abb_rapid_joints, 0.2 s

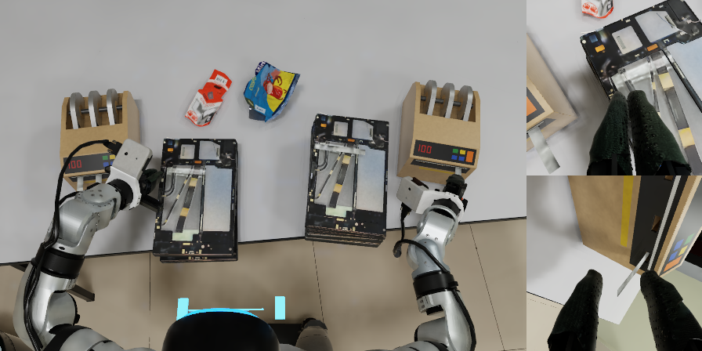R joints -16 -46 13 14 -49 36 36, 356 -397 85, 67 -51 -55, 56 -14 81, 28. L joints -52 69 -28 -2 -69 67 -7, 368 181 135, 62 -32 -72, -47 -88 -1, 0. Camera 13 -7 944, 40 -2 -92, -2 -100 1
T_ROB_R: MoveAbsJ [-15.9,-45.7,13.2,13.6,-48.9,36.1,35.8], vmax, fine, tool0;
T_ROB_R: g_MoveTo 28.4;
T_ROB_L: MoveAbsJ [-51.5,69.3,-27.5,-1.7,-68.7,66.8,-6.6], vmax, fine, tool0;
T_ROB_L: g_MoveTo 0.0;

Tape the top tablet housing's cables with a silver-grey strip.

T_ROB_R: MoveAbsJ [-15.7,-45.9,13.0,13.9,-49.3,36.3,35.2], vmax, fine, tool0;
T_ROB_R: g_MoveTo 29.0;
T_ROB_L: MoveAbsJ [-52.1,69.4,-27.8,-0.9,-68.0,67.3,-7.0], vmax, fine, tool0;
